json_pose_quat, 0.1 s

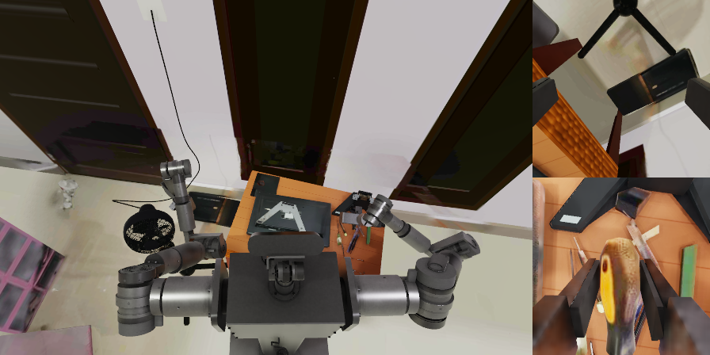R 408 -335 89, 43 -7 -90, -15 -99 0, 24. L 458 411 117, -1 -1 -100, 68 73 -2, 80. Camera -198 27 1380, 54 2 -84, 0 -100 -2
{"right": {"position": [0.408, -0.335, 0.089], "rotation": [0.018, 0.972, -0.072, 0.223], "gripper": 0.024}, "left": {"position": [0.458, 0.411, 0.117], "rotation": [0.001, -0.367, -0.930, 0.008], "gripper": 0.080}}

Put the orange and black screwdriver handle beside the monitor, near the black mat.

{"right": {"position": [0.419, -0.315, 0.087], "rotation": [0.004, 0.974, -0.061, 0.219], "gripper": 0.013}}
